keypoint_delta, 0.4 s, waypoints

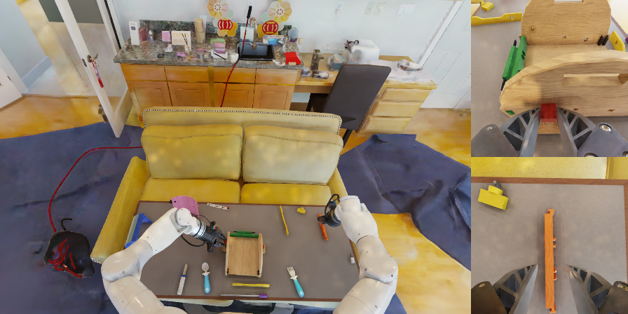R 513 1177 602, -1 97 26, 100 0 2, 31. L -19 1180 498, 70 71 -4, -5 0 -100, 15. Camera 1451, 2 74 67, 100 -3 0

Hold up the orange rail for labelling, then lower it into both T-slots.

R500509504496501500505501500 L501509500500501515498501484
